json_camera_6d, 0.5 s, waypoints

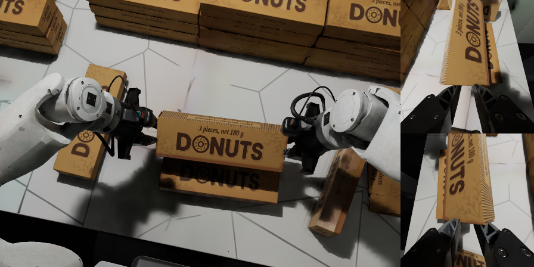R 192 31 953, -37 23 90, 16 -94 31, 20. L -101 -1 970, 51 24 82, -13 97 -20, 21. Camera 1073, 0 -26 -96
{"right": {"position": [0.192, 0.031, 0.953], "rotation": [-0.915, -0.253, -0.313, 0.155, -0.939, 0.306], "gripper": 0.020}, "left": {"position": [-0.101, -0.001, 0.970], "rotation": [0.848, -0.001, -0.529, -0.126, 0.971, -0.203], "gripper": 0.021}}

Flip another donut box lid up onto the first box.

{"right": {"position": [0.185, 0.081, 0.965], "rotation": [-0.924, -0.351, -0.155, 0.119, -0.645, 0.755], "gripper": 0.020}, "left": {"position": [-0.093, 0.050, 0.975], "rotation": [0.862, -0.260, -0.434, -0.121, 0.726, -0.677], "gripper": 0.020}}
